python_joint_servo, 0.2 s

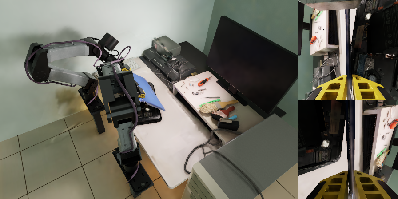R joints 75 85 59 -61 46 -7, 180 -19 133, 70 -16 -70, 69 -10 71, 6. L joints 10 43 29 -42 46 109, 202 144 136, 50 -65 -57, -69 10 -72, 6. Camera -123 -568 787, 36 58 -73, 84 -53 -1
right.servo_j([1.304, 1.485, 1.023, -1.067, 0.799, -0.116])
right.gripper.move(0.006)
left.servo_j([0.176, 0.747, 0.499, -0.731, 0.810, 1.894])
left.gripper.move(0.006)

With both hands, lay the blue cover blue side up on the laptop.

right.servo_j([1.304, 1.493, 1.028, -1.091, 0.789, -0.113])
right.gripper.move(0.002)
left.servo_j([0.174, 0.747, 0.495, -0.732, 0.815, 1.878])
left.gripper.move(0.034)
